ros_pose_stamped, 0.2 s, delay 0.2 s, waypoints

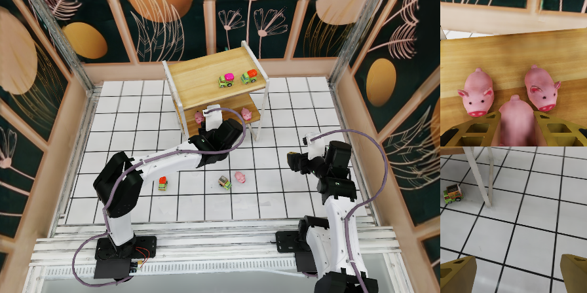R 257 -296 175, 80 21 -57, 25 -97 0, 65. L 378 3 196, 90 11 -41, 13 -99 3, 21. Camera -178 -9 967, 51 -2 -86, -3 -100 0
right_pose: {position: {x: 0.2570, y: -0.2961, z: 0.1752}, orientation: {x: -0.878, y: -0.112, z: -0.461, w: 0.061}}
right_gripper: {position: 0.0649}
left_pose: {position: {x: 0.3783, y: 0.0030, z: 0.1964}, orientation: {x: -0.838, y: -0.064, z: -0.541, w: 0.023}}
left_gripper: {position: 0.0211}

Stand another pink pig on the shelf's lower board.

right_pose: {position: {x: 0.2565, y: -0.2962, z: 0.1755}, orientation: {x: -0.879, y: -0.109, z: -0.461, w: 0.057}}
right_gripper: {position: 0.0652}
left_pose: {position: {x: 0.3843, y: -0.0003, z: 0.1792}, orientation: {x: -0.842, y: -0.056, z: -0.535, w: 0.031}}
left_gripper: {position: 0.0508}
